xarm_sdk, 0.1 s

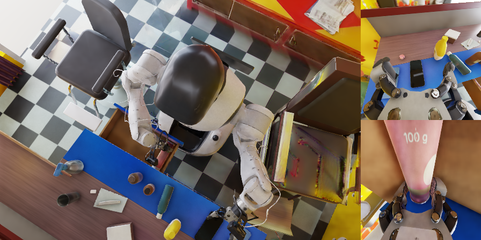R 240 -43 764, -6 52 -85, 0 -85 -53, 62. L 452 348 1082, 93 -25 -26, -25 -97 1, 120. Camera 284 68 2112, -17 -10 -98, -49 87 0
right.set_servo_cartesian([240.3, -42.8, 763.6, -148.3, 3.0, 1.8])
right.set_gripper_position(438)
left.set_servo_cartesian([451.5, 347.6, 1082.3, 176.8, -74.9, -11.5])
left.set_gripper_position(850)

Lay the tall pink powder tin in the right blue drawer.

right.set_servo_cartesian([240.1, -42.8, 763.6, -148.2, 3.1, 1.9])
right.set_gripper_position(547)
